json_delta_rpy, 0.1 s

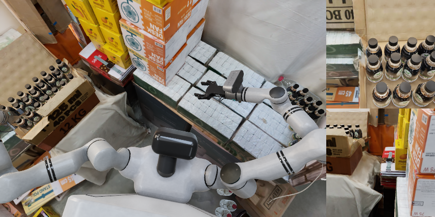R 374 -92 265, 28 77 -58, 94 -34 1, 63. L 89 653 277, 26 37 -89, 84 -54 2, 45. Camera -85 -4 1073, 38 7 -92, 19 -98 0

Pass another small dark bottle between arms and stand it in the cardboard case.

{"right": {"grip": 1.00}, "left": {"position": {"x": -1.1, "y": -11.0, "z": 6.9}, "rotation": {"roll": 0.3, "pitch": -0.2, "yaw": -0.4}, "grip": 0.71}}
